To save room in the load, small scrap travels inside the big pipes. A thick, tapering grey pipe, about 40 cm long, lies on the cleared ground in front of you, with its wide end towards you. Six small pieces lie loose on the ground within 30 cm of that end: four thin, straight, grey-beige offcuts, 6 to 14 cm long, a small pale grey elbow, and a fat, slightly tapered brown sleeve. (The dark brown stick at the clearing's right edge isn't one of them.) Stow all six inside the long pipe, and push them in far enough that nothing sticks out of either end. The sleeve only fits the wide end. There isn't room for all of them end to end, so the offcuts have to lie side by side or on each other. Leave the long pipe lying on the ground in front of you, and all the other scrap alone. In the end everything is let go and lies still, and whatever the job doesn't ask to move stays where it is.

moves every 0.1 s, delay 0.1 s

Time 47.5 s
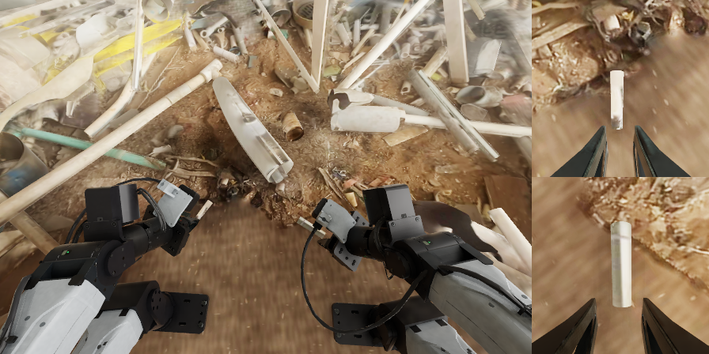C563 R534635275459587527557501582039 L454630284530582549585500448025

R499506504
R499503504
R499501504
R500500503
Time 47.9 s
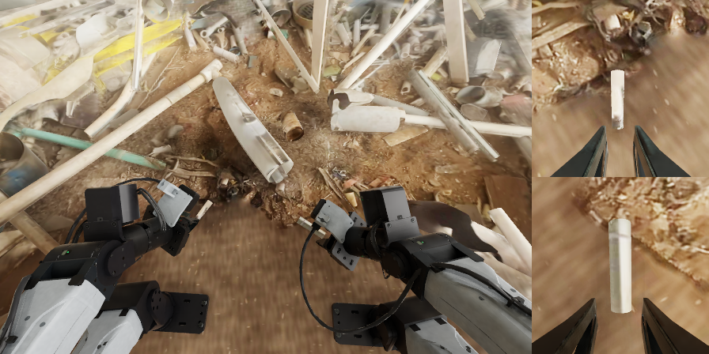C563 R534637276459587528557501582039 L454630284530582549585500448025

R500501501
hold
hold
hold
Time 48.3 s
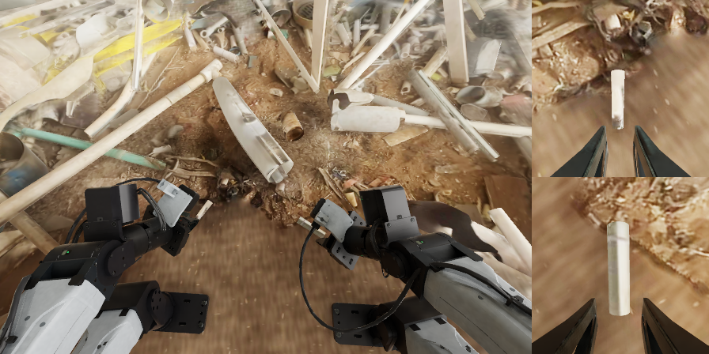C563 R533637276459587528557500582039 L454630284530582549585500448025

hold
hold
hold
R500500500500500500468
R500500500500500500467
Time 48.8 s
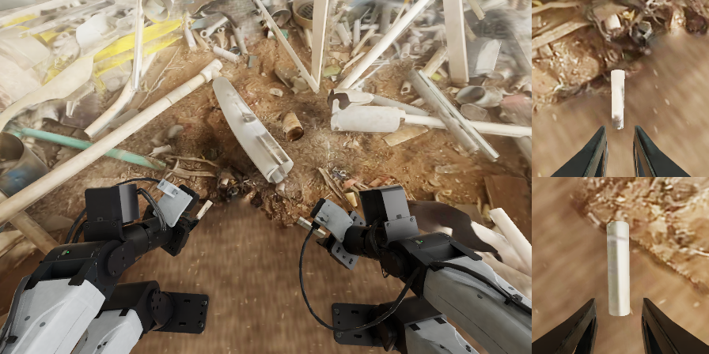C563 R533637276459587528557500582032 L454630284530582549585500448025

R500500500500500500483
R500500500500500500492
R500500500500500500492
R500500500500500500492
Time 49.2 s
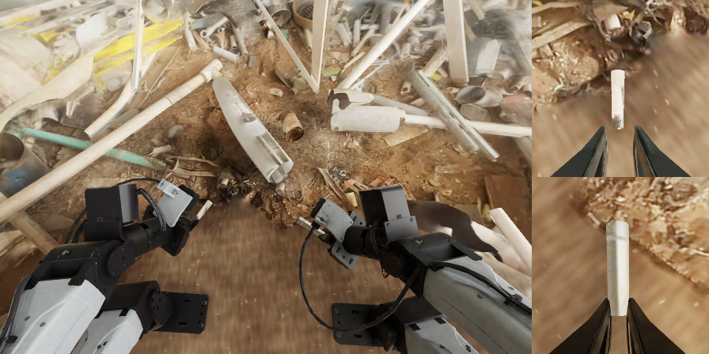C563 R534637276459587528557500582016 L454630284530582549585500448025

R499488501
R498476503500502500490
R490471514500508500490
R482468526501514500490
R482477526500516500490
R484483530500519500490
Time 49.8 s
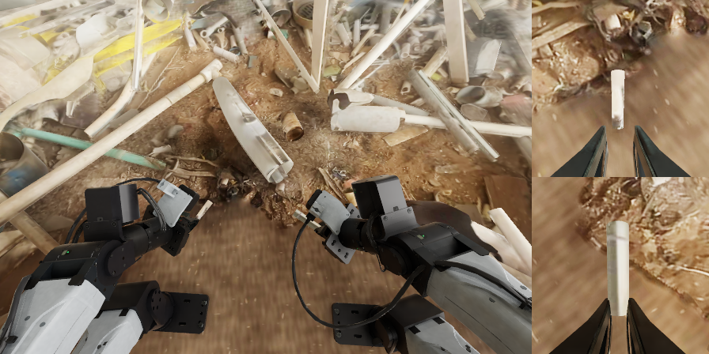C563 R530631279461587529561500580016 L454630284530582549585500448025

R485485533501520501490
R483484536503519502490
R485483535505517502490
R487485531506514502490
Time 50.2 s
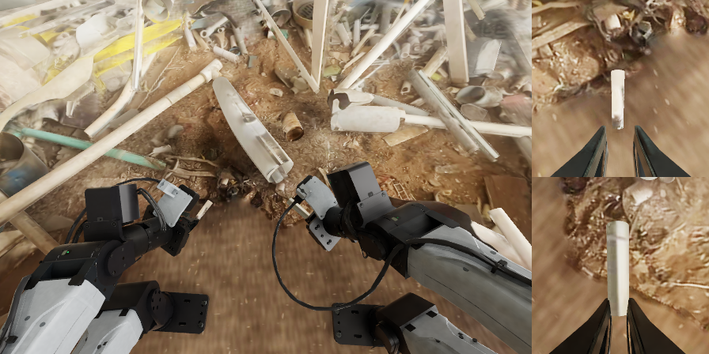C563 R525630285467589532572502569016 L454630284530582549585500448025

R488488528505511502490
R489489525505509502490
R489489523505507502490
R490488521506505502490
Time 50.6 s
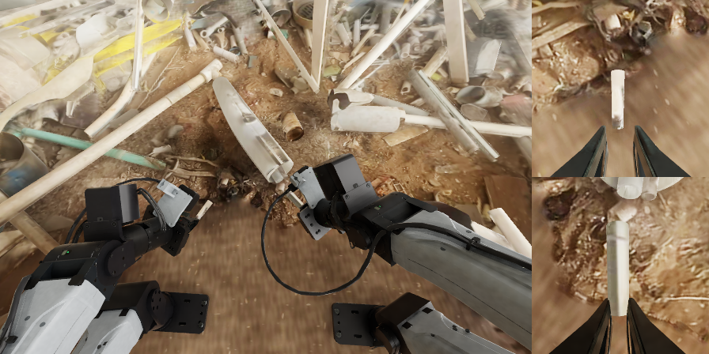C563 R523630290471589535579501562016 L454630284530582549585500448025

R490488521506504502490
R490489520505504502490
R489489520505504502490
R491488517505503502490
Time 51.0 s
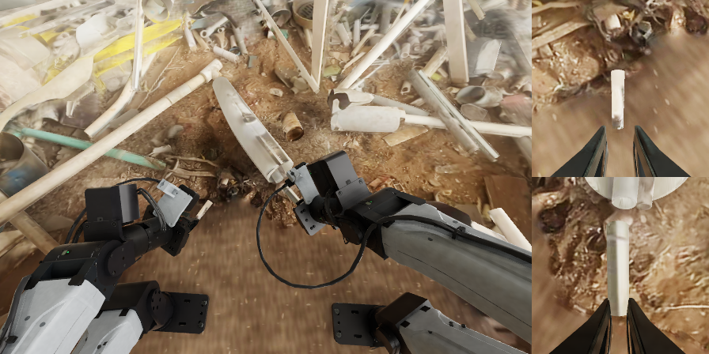C563 R521630292472589536581501559016 L454630284530582549585500448025

R492488515505502502490
R494488513505501502490
R494488512505501502490
R494488512505500502490
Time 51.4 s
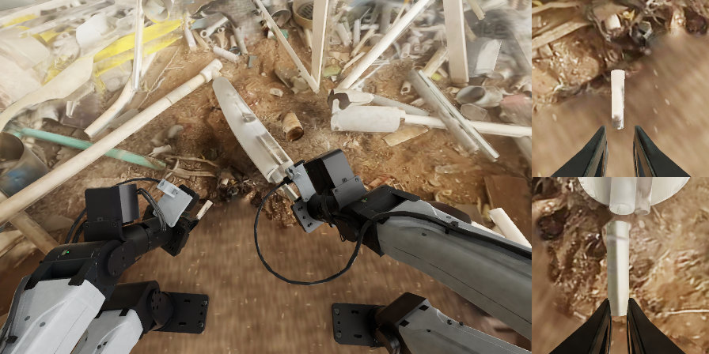C563 R520630293473589537582501557016 L454630284530582549585500448025

R494488512505500502490
R495490510504500501490
R497493507
R499498502
